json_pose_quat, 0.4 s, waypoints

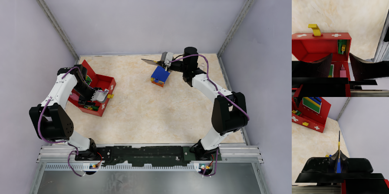R 448 -66 250, 39 91 -13, 81 -27 52, 4. L 275 321 123, -8 -23 -97, -97 26 1, 60. Camera -107 -19 862, 48 3 -88, 0 -100 -3
{"right": {"position": [0.448, -0.066, 0.250], "rotation": [0.198, -0.490, -0.571, -0.628], "gripper": 0.004}, "left": {"position": [0.275, 0.321, 0.123], "rotation": [0.102, 0.606, -0.786, 0.070], "gripper": 0.060}}

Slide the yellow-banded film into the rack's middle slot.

{"right": {"position": [0.463, 0.025, 0.213], "rotation": [0.331, -0.705, -0.393, -0.489], "gripper": 0.000}, "left": {"position": [0.280, 0.275, 0.176], "rotation": [-0.136, 0.649, -0.733, 0.151]}}
